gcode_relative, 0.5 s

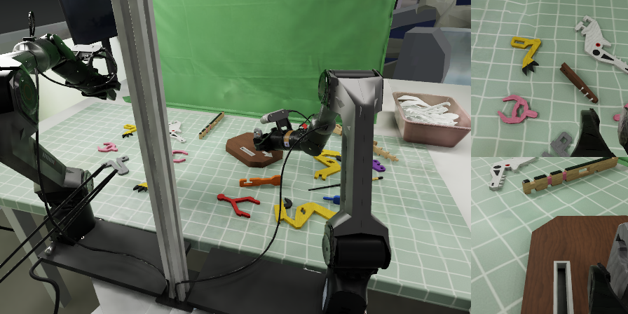R 438 -34 61, 50 77 -39, 83 -55 -1, 22. L 275 369 229, 74 7 -67, 10 -100 0, 22. Camera -390 -207 531, 81 25 -54, 29 -96 0

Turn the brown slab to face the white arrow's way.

T1 G91 G1 X-4.7 Y-5.1 Z2.8 A0.4 B-0.1 C0.2 S21.1
T2 G91 G1 X0.0 Y0.0 Z0.0 A0.0 B0.0 C0.0 S22.2
